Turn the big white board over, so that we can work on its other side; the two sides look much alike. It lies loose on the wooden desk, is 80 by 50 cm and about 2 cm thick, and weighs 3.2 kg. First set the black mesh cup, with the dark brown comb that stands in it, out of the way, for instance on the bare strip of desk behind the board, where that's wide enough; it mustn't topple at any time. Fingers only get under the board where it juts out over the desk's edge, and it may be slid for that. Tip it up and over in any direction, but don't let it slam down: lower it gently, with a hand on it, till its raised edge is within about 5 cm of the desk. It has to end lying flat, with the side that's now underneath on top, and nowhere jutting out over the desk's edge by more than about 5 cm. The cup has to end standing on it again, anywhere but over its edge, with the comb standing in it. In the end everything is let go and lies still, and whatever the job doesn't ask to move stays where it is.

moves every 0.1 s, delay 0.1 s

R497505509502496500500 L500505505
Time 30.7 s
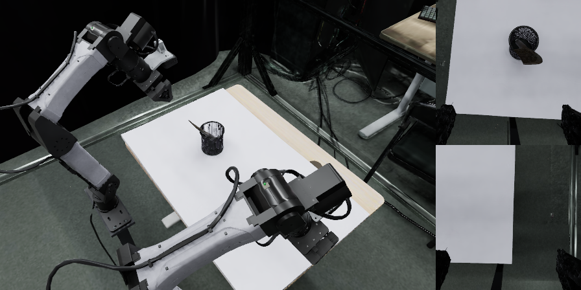C549 R544661327536588530561501421094 L459659436538587531563499423094

R494509518503492499500 L500509511499500499500
R488516534506485499500 L500514516498501498500
R484516547510480497500 L501516521498501496500
R481515556514476495500 L505520525498503494500
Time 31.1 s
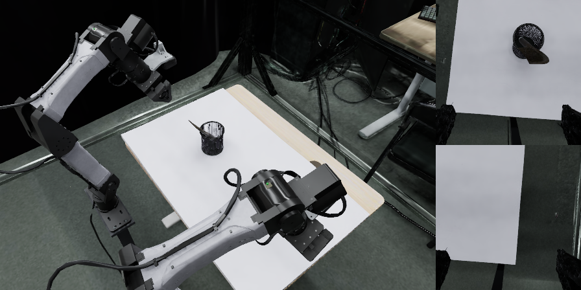C549 R542667332531590532567503426094 L458662439536588530565499424094

R482514560516475494500 L507522528498504493500
R483513563517474493500 L509523531498505492500
R484512564518474493500 L509523533498505492500
R484511565518473493500 L510524534499506491500
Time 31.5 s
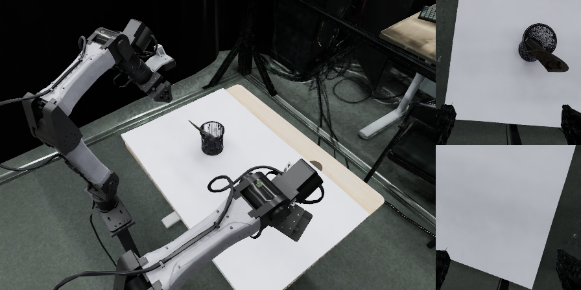C549 R535677348521586546583510445094 L457671447538588527566494425094

R484510565519473493500 L509525534499506491500
R484511566519473494500 L509525535499505491500
R483516567518472495500 L509524535499505490500
R482517567518472496500 L509525535499505490500
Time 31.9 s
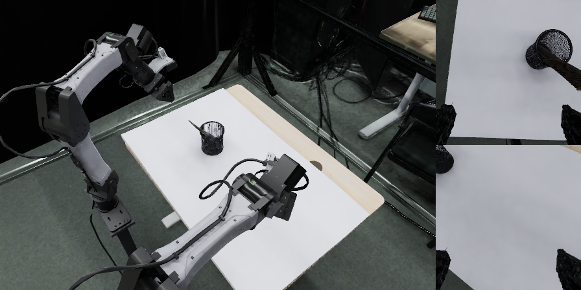C549 R529685365510579561594513469094 L457680458542588524565489425094

R481516567518471496500 L508525535498505490500
R480514567519471496500 L507526535498505491500
R479514566519471496500 L507526535498505491500
R477514565519471496500 L507523535499505490500
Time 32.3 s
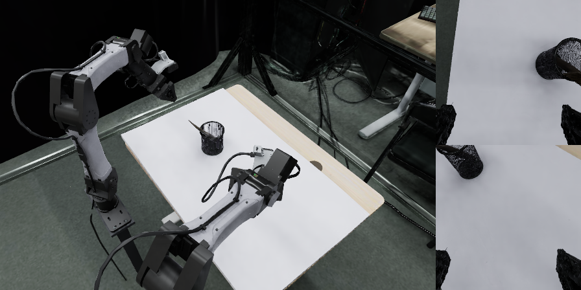C549 R524694383493572570599514495094 L457691469547586519564482425094

R476514564519471496500 L507521536500504490500
R476513564519470496500 L507517538500504489500
R477508565521470496500 L508515539501504489500
R478503567522470496500 L507515538501504489500
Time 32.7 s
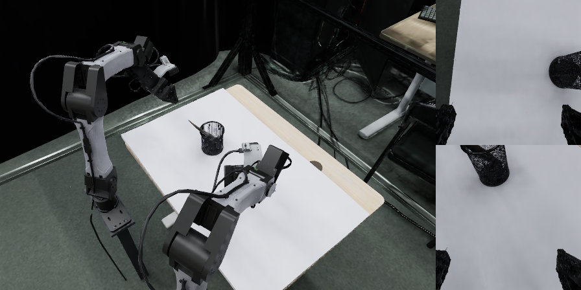C549 R517707400474565572597514522094 L457702479551585515563476426094

R476502565522470496500 L507516536500504490500
R476506559520474497500 L506515534500504490500
R475510552518479498500 L506514532500503490500
R477517543515489500500 L505511526500503491500
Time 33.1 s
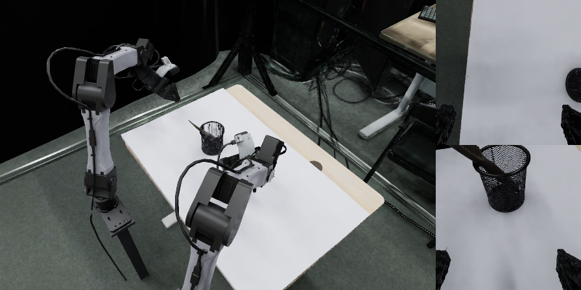C549 R512714418458556572589507546094 L457710490555583513561471426094

R479522539514498501500 L505508522500503492500
R483519534512502502500 L505505518500503492500
R486520528510505502500 L505504516500503493500
R494512520507505502500 L504501511500503493500
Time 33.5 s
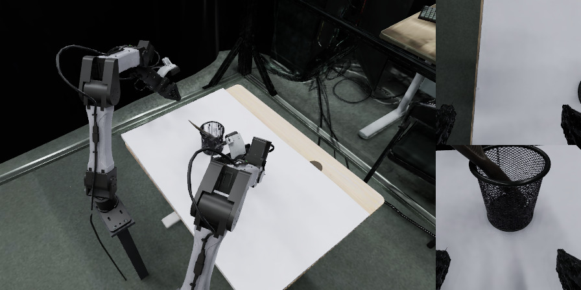C549 R505722428455549575586502550094 L457715496558581512559469426094

R498504513505504501500 L504499507500502494500
R500499508504503501500 L504496503499502494500
R500499505502501501500 L504496502500502495500
R498501503 L504496502500502495500
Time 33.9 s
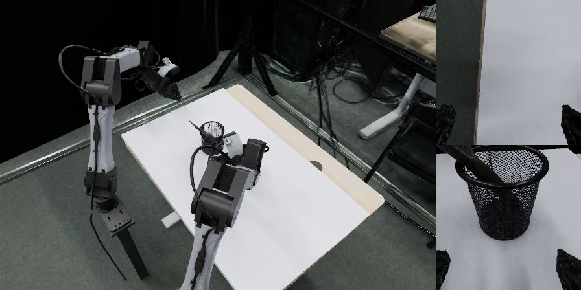C549 R505724432458545579588500547094 L457716498559580512559468426094

R497502502 L503497502499502495500
R497502502 L503497502499501496500
R497502502 L501499500499501497500
R498502501 L501500497
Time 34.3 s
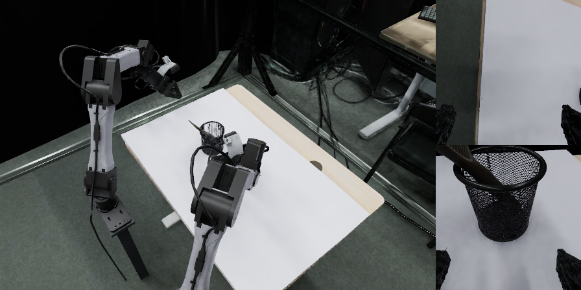C549 R505724432458545579588501547094 L458715499562578512557466425094

L501501497
L500501497
L499501498
L499501498
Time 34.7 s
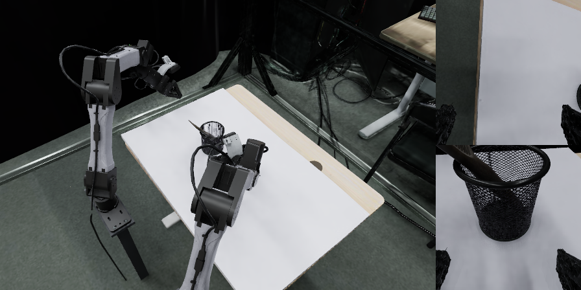C549 R504725432458545579588501547094 L458714499563577511556466424094

hold
L499501499
L499501499
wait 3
R496500506 L502511499
R492501511502500499500 L503521499
R489502516 L505532497
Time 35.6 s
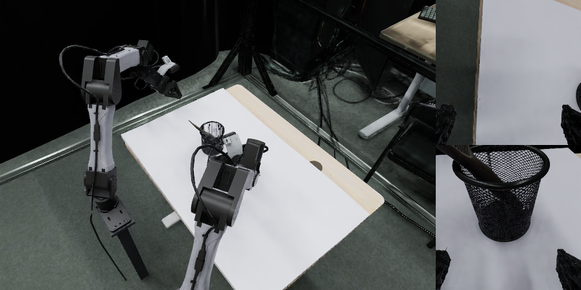C549 R504725433458545579588501547094 L458715499563577511556465425094

R488503518 L507540497499500501500
R491502520 L509540500
R495500520501503499500 L510536502
R496500520501503499500 L509530502503500501500
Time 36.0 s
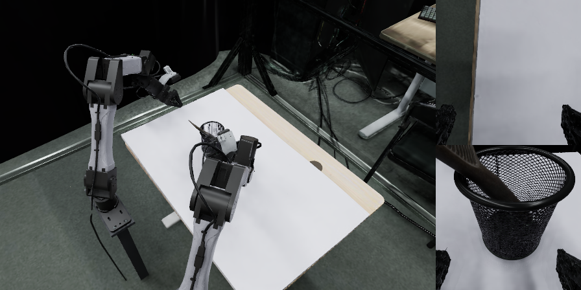C549 R499726438455544578587501549094 L458726497562578508556463426094

R496501520500503499500 L509525502503500501500
R496502520500503499500 L509522502503500501500
R495503520499503499500 L509522500503500501500
R494504519498504499500 L508518499
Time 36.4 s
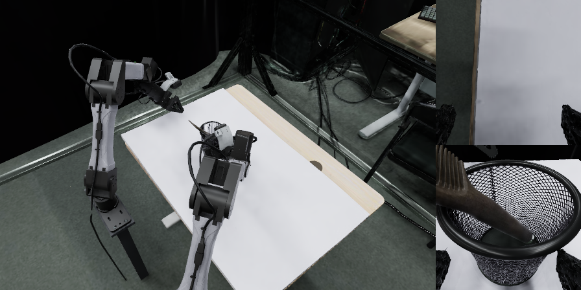C549 R497726444455542579587499550094 L459732497563577508555463425094

R494506518497504499500 L507513500
R494507516497504500500 L506508501
R495509515496503500500 L506506500
R498509509496503500500 L506506499
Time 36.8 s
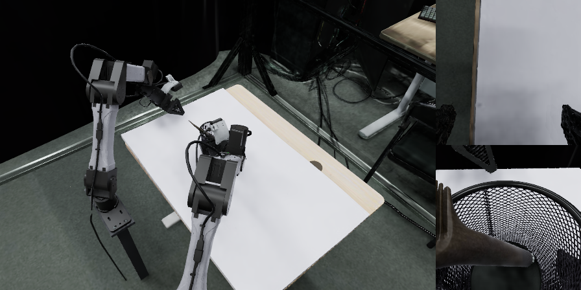C549 R494725451456541580587497549094 L459735497563577509555464424094

R501509504495503500500 L505506499
R502508500495504500500 L504505499
R503507500496504500500 L502503500
R502507500496503500500 L500503500
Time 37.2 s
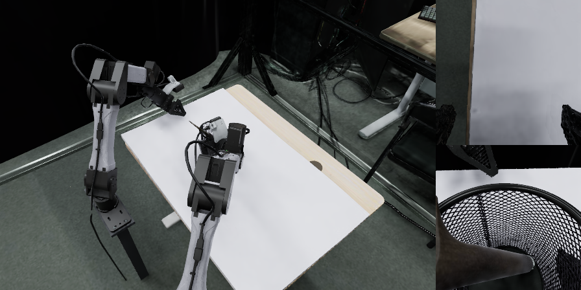C549 R493726452456541580587498549094 L461736497563577509555465424094

R502507499497503500500
R501506499497502500500
R501504500
R501503499
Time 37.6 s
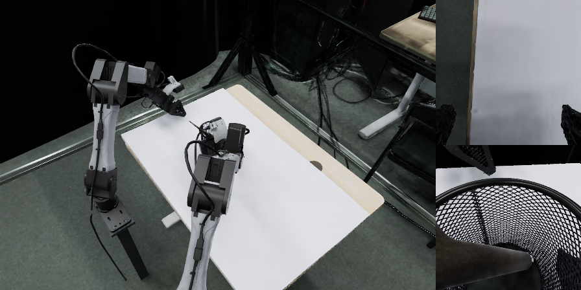C549 R493727452458543580588499547094 L461736497562578510556465425094

hold
hold
R500500500500500500495
R500500500500500500495
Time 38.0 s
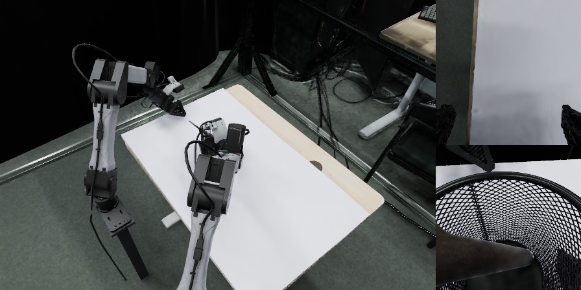C549 R494727452458544579588500547093 L461736497562578510556465425094

R500500500500500500492
R500499500501500500492
R500499500501500500492
R499499500501500500492
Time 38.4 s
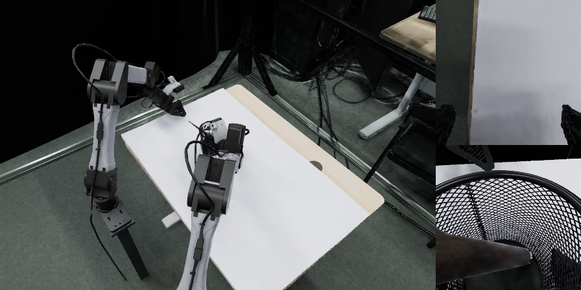C549 R494727452458544579588500547085 L461736497562578510556465425094

R499499500501500500495
R499499500501500500495
R499499500501500500506
hold
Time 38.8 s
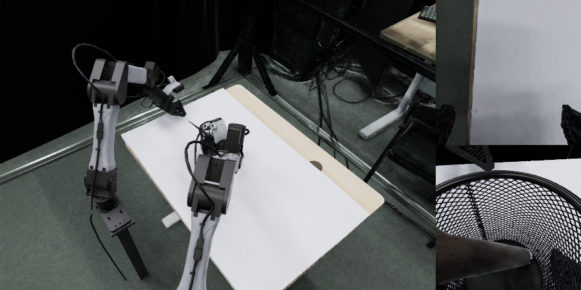C549 R494727452458544579589500547084 L461736497562578510556465425094

hold
hold
R500488500
R500476500
R509469497500502500500
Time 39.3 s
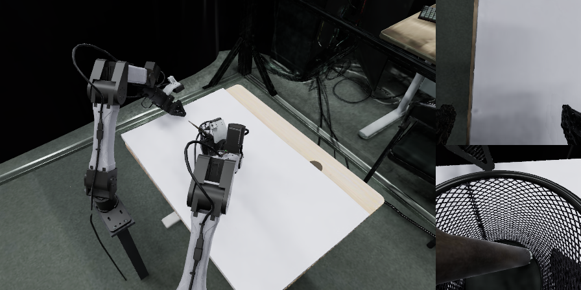C549 R493727452458544579589500546084 L461736497562578510556465425094

R518462495500505500500
R535461489500510500500 L501499498
R548461486502513499500 L502499497
R564464482503518499500 L505499493
R574468482503520499500 L507498491
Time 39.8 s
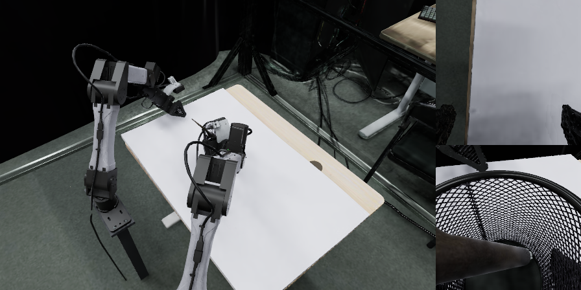C549 R499725449463547580591502540084 L461737496562578509556465425094

R575469482505521498500 L509495490
R573466484506521497500 L511491491
R571463485507520496500 L514491486
R571462485507520496500 L516490483
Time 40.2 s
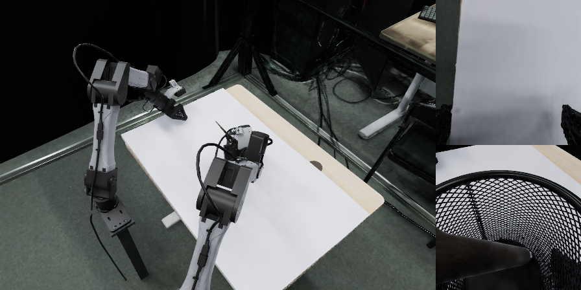C549 R520727442480549585598504520084 L462739494561578511556466424094

R572463484507521496500 L519489479
R573464482507521496500 L522489474497501497500
R573463482507521496500 L525488469495502496500
R573462482506521495500 L528487464494503495500
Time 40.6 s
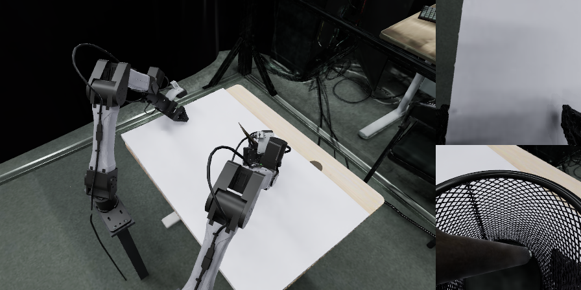C549 R540727437498550587600503501084 L463740494557580518560474424095

R573463482506521495500 L531486459492504494500
R574462483506521495500 L534486455490505493500
R575462484506521495500 L537485451489506492500
R577464484506522494500 L539485449489507492500
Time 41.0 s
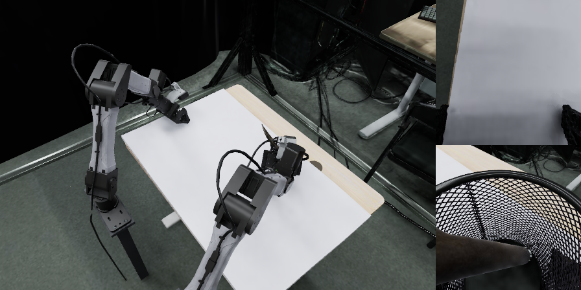C549 R559725431516549586598502481084 L464740492554581522563478426095

R576473482504522496500 L540486448489508491500
R574484480502521497500 L540486447489508491500
R570492479501521499500 L541486447489508490500
R567495477500520500500 L541486447489508490500
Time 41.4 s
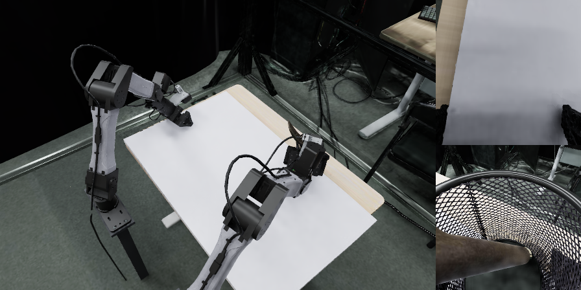C549 R580718427534544583593500462084 L467740487553581524565479427095

R561494478500519500500 L536486453488509490500
R558490480500518499500 L532486459488509490500
R553489481500516499500 L522486472489509490500
R550489481500515499500 L514486482489509490500
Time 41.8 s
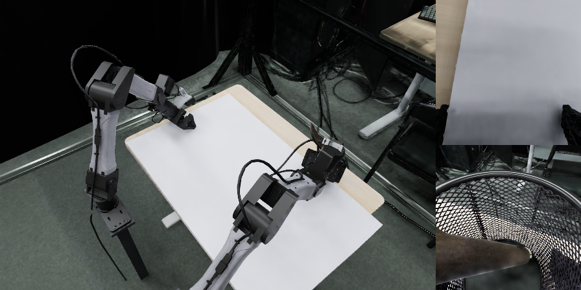C549 R596720422547545576585500447084 L470740484553582523565479427095

R547491481500514499500 L507485492489509490500
R546492480499514500500 L500484502489509490500
R542494481499513500500 L496479508492508490500
R539495481499513500500 L493476512495506492500
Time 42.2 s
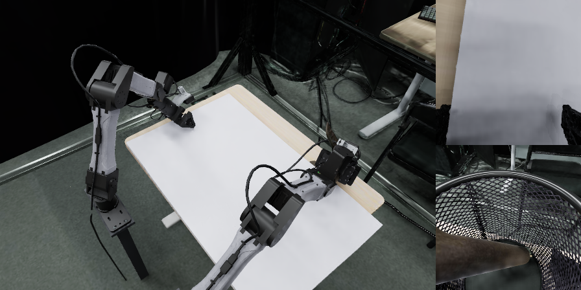C549 R608719419556544570578500438084 L470738484556581515561471426095

R535498482500511499500 L492468511498504495500
R533500483500511499500 L492463509499503497500
R526506485500508499500 L495460504499502497500
R520510488500506499500 L496456501499502497500
